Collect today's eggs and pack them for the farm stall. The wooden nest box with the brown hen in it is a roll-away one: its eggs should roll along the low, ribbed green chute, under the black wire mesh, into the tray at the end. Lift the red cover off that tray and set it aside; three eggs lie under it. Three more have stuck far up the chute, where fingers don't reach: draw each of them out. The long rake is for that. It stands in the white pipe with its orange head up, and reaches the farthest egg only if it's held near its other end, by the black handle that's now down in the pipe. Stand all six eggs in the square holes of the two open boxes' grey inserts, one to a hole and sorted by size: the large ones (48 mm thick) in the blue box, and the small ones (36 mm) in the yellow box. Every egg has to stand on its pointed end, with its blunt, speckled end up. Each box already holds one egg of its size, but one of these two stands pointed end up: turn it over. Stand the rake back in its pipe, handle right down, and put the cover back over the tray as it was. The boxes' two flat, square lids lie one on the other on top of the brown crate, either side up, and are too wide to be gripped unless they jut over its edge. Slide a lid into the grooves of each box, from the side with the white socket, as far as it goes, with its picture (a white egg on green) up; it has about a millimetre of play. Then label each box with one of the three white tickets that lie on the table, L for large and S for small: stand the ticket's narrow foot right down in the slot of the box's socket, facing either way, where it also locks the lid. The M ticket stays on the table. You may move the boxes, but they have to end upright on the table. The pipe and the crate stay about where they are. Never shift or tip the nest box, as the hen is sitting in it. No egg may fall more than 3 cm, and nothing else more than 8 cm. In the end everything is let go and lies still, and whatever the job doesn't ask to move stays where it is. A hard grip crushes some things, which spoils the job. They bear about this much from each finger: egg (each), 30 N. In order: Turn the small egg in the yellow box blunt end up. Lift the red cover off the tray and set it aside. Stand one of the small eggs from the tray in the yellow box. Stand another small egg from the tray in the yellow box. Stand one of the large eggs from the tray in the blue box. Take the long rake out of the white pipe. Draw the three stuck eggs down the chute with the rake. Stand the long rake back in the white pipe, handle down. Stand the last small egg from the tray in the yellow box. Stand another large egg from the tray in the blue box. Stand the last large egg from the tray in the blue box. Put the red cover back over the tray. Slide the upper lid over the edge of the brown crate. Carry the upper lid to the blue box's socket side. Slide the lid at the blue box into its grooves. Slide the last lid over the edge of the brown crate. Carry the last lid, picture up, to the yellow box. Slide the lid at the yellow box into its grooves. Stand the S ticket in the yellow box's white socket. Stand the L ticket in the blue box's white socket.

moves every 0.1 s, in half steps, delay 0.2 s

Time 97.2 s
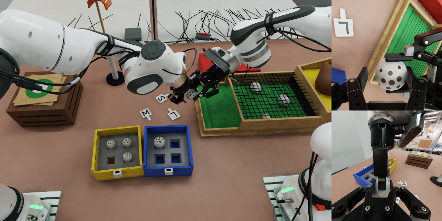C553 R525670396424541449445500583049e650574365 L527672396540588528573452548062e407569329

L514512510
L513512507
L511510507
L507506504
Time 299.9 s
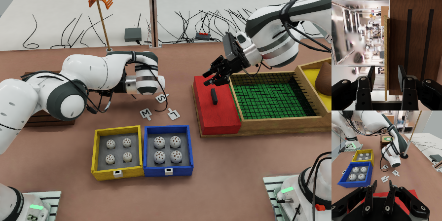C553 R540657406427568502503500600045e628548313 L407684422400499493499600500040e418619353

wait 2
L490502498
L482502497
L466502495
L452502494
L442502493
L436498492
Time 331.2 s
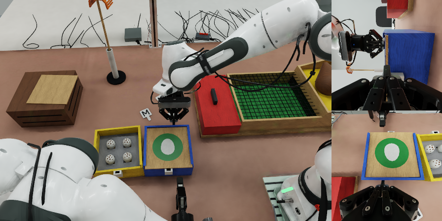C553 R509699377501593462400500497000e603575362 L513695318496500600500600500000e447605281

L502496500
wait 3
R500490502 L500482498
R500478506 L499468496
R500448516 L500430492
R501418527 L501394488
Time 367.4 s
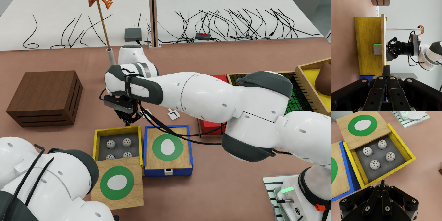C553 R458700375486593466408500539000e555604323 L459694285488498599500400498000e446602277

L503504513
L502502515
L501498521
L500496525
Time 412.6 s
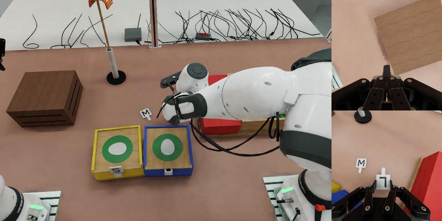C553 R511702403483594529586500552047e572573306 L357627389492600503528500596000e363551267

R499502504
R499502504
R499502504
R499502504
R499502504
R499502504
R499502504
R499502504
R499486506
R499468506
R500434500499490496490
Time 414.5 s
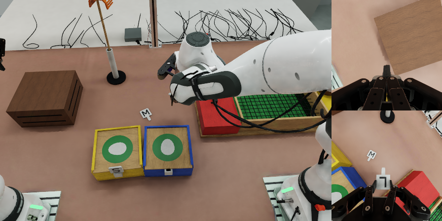C553 R517677400492598517544488589047e590559307 L357627389492600503528500596000e363551267

R499430417497390464490
R480448392515398456490
R467464370531402450490e524490446
R456480348544408447490e501502409
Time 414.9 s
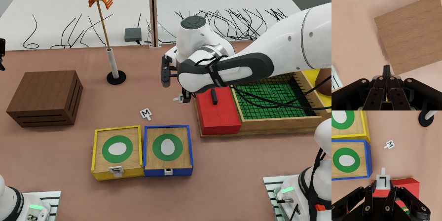C553 R520667387508598516481486597047e601554309 L357627389492600503528500596000e363551267

R454492340556412444490
R458498343564416444490
R461498356571418442490
R460494366575418441490
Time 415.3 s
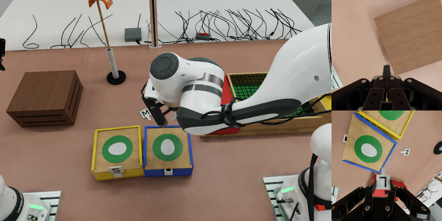C553 R513665360519587546434477571047e603554297 L357627389492600503528500596000e363551267

R457494369577418441490
R457496371575420441490
R454498373573422440490
R456508396563434448490
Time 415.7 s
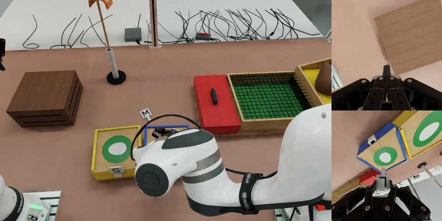C553 R509665340514563576408479534047e602560278 L357627389492600503528500596000e363551267

R460518415552446458490
R469538451535466470490
R477552478522482479490e480576427
R479560495512490486490e473568444
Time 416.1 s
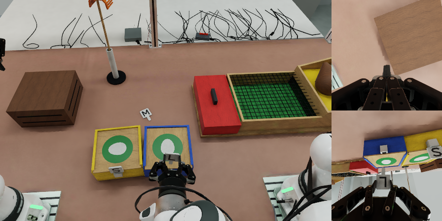C553 R506668324498538592400494501047e603570260 L357627389492600503528500596000e363551267

R479566501505494489490
R483562502500498492490
R486556498498500493490
R489542495497502495490
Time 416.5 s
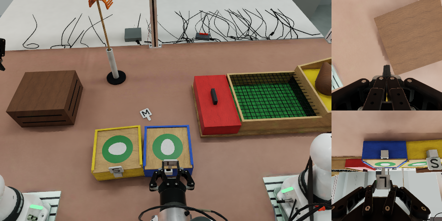C553 R504674324495532595400498496047e601577254 L357627389492600503528500596000e363551267

R490534491
R492528492
R492526492
R494526492495502497490
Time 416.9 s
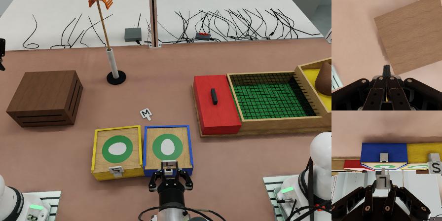C553 R504677324496531595400499496047e599579252 L357627389492600503528500596000e363551267

R494526492495502497490
R493522494
R495514497
R496506499
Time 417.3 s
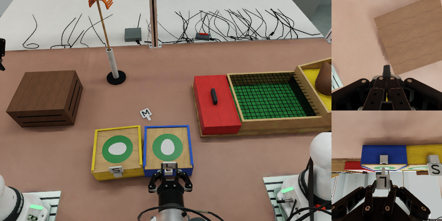C553 R503679324497534594400499497047e598581251 L357627389492600503528500596000e363551267

hold
hold
hold
hold
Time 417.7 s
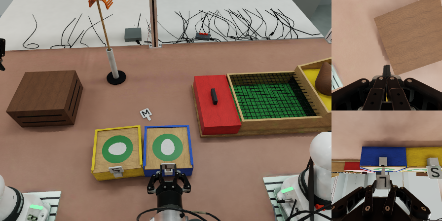C553 R503680324497533594400500497047e598582250 L357627389492600503528500596000e363551267

R504498501
R504498501
R504498501
R504498501
R504498501
R504498501
R504500501
R504502499500500500490
R504506501
R504508501502500499490
R503512503504500499490
R503516503
R503516503506502500490
R501516504506502500490
R501514504508502500490
R499510504508502500490
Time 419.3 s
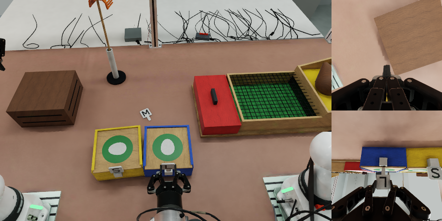C553 R503681324497533594400501497047e597582250 L357627389492600503528500596000e363551267

R498508501508500502490
R498506501508500502490
R498506501508500502490
R497506503508500502490
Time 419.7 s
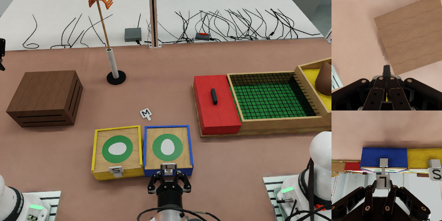C553 R503681324498533594400501497047e597583250 L357627389492600503528500596000e363551267

R497506505505500503490
R496506507
R496506509
R496508509
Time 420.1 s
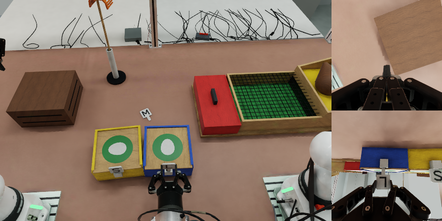C553 R503682325497530595400501497047e597585249 L357627389492600503528500596000e363551267

R494508509
R494508507
R496508507
R497508505
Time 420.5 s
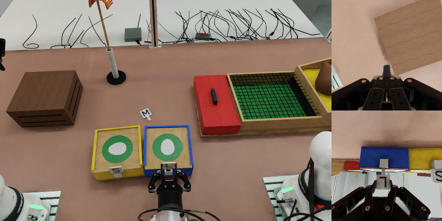C553 R503683326498529596400501497047e596586249 L357627389492600503528500596000e363551267

R497508505
R497508505
R497510505
R497512503
R496516501
R496520499
R500522498
R500520498
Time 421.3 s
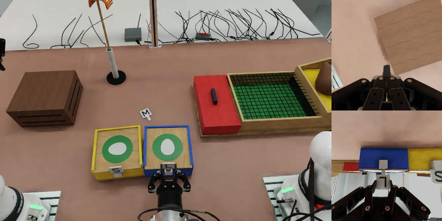C553 R503685326497531595400500497047e595587248 L357627389492600503528500596000e363551267

R499518496
R499518496
R499512496
R499508496
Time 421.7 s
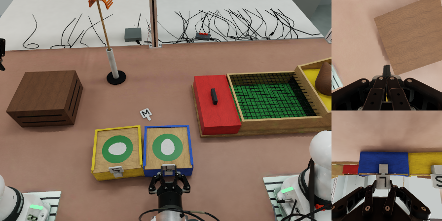C553 R503689326497531595400500497047e594588248 L357627389492600503528500596000e363551267

R499506496
R499506496
R499506496
R499506496
R499506496
R499506496
R499506496
R499506496
R499506496
R499506496
R499506496
R499506496
R499506496
R499506496500502500515
R499506496500502500515
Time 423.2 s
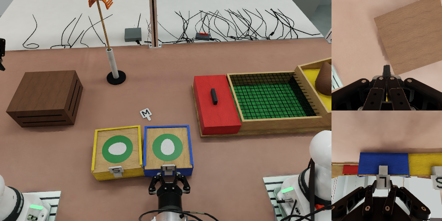C553 R503689326497530595400500497047e594589248 L357627389492600503528500596000e363551267

R499506496500502500515
R499504496500500498509
R497496495
R497492495
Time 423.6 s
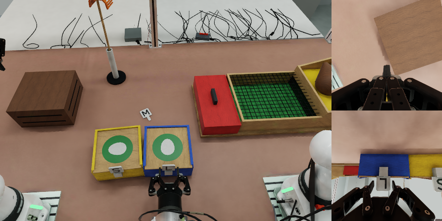C553 R503691326498530595400500498062e593590247 L357627389492600503528500596000e363551267

R499490496
R503490497
R504490499
R504492499
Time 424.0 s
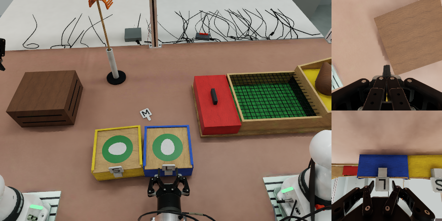C553 R503691325497530595400500497062e593591247 L357627389492600503528500596000e363551267

R504492499
R504492499
R504492499
R504494499
R504496499
R504496491
R504494485
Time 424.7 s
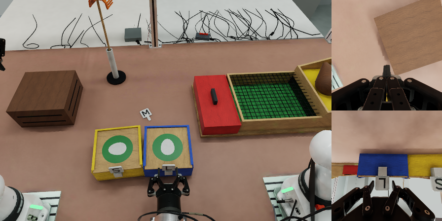C553 R503690325497529596400500497062e594590247 L357627389492600503528500596000e363551267

R505486466
R505480450
R503456439
R502438436
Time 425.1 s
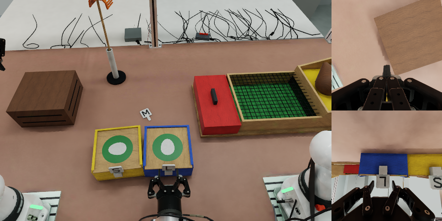C553 R503688322497529596400501497062e595589247 L357627389492600503528500596000e363551267

R500416451
R501402465
R501414482
R500432492
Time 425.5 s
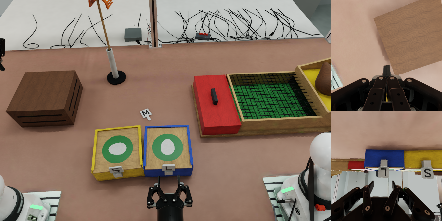C553 R503676313497528596400501497062e600584248 L357627389492600503528500596000e363551267

R498460500
R497480503
R494492507
R494496507504496501500
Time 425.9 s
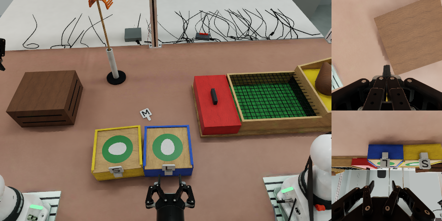C553 R504668311499532595400501499062e603579250 L357627389492600503528500596000e363551267

R496498507
R497500503
hold
R498504500
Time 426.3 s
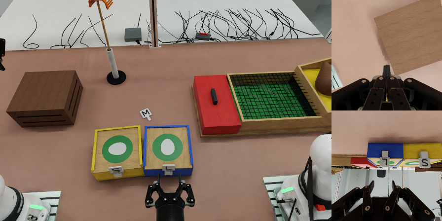C553 R504667312498530595400502498062e603578251 L357627389492600503528500596000e363551267

R498504500
R499504498
R499506498
R499504498
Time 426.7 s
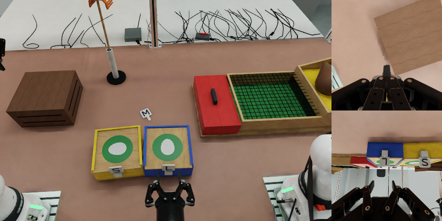C553 R504667312498530596400501498062e603578251 L357627389492600503528500596000e363551267

hold
hold
hold
hold
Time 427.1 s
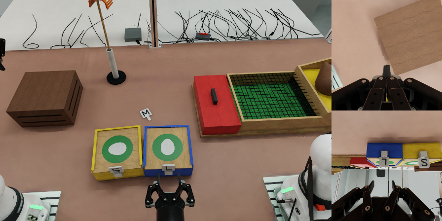C553 R503668312497530595400500497062e603578251 L357627389492600503528500596000e363551267

hold
hold
hold
hold
hold
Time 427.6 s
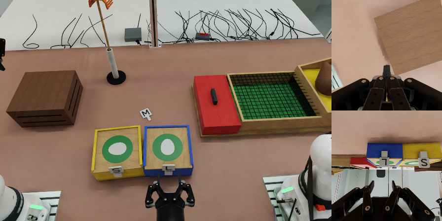C553 R503668312498530595400500497062e603578251 L357627389492600503528500596000e363551267

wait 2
L500500500500500500540
L500500500500500500540
L500500500500500500540
L500500500500500500540
L500500500500500500536
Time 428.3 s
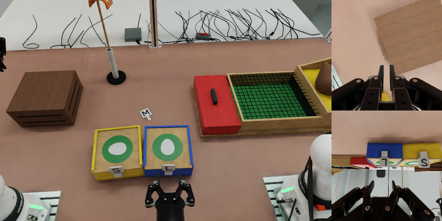C553 R503668312498530595400500497062e603578251 L357627389492600503528500596029e363551267

L500500500500500500524
L500500500500500500512
hold
hold
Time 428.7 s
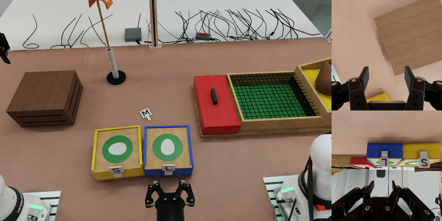C553 R503668312498530595400500497062e603578251 L357627389492600503528500596060e363551267

hold
hold
hold
hold
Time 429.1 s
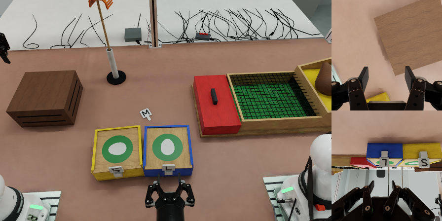C553 R503668312498530595400500497062e603578251 L357627389492600503528500596060e363551267

hold
hold
hold
hold
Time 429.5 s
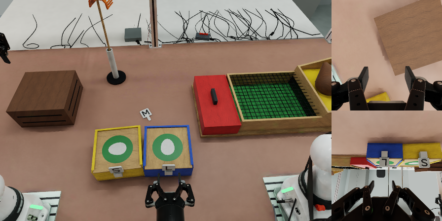C553 R503668312498530595400500497062e603578251 L357627389492600503528500596060e363551267

hold
hold
hold
hold
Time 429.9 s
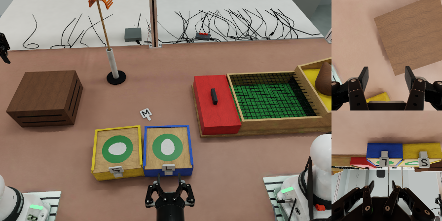C553 R503668312498530595400500497062e603578251 L357627389492600503528500596060e363551267

done
